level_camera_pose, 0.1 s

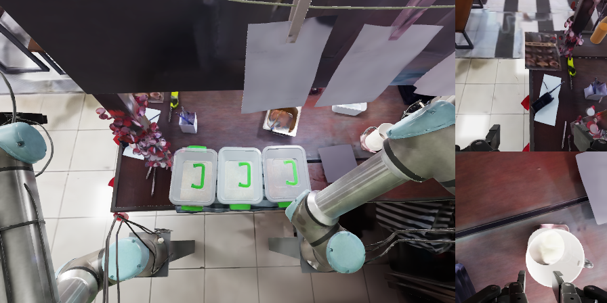R 761 914 455, -2 100 5, -97 -3 26, 36. L -545 571 305, 0 89 46, 100 -1 3, 88. Camera 1094, 0 94 35, 100 0 0
R690729364498600505403497526036 L364643326500589546600499503088

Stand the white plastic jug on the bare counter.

R692730364498600504403497526036
